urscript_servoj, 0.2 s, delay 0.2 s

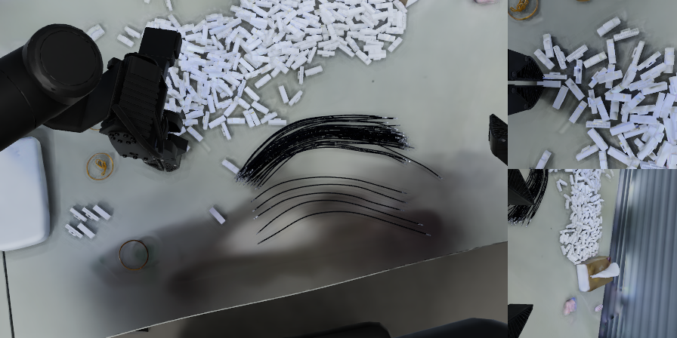R joints 25 -12 -32 -155 -3 71 41, 375 -338 213, 79 19 -58, 25 -97 2, 108. L joints -74 30 -98 -76 136 52 53, 424 124 14, 1 -1 -100, -30 -95 1, 6. Camera 151 29 842, 28 -4 -96, -15 -99 0
servoj([0.4418, -0.2137, -0.5508, -2.7099, -0.0499, 1.2471, 0.7165]) # right
rq_move(0) # right
servoj([-1.2920, 0.5269, -1.7132, -1.3289, 2.3652, 0.9145, 0.9281]) # left
rq_move(240) # left

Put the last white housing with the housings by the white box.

servoj([-1.3141, 0.5513, -1.7070, -1.3735, 2.4124, 0.9159, 0.9740]) # left
rq_move(250) # left
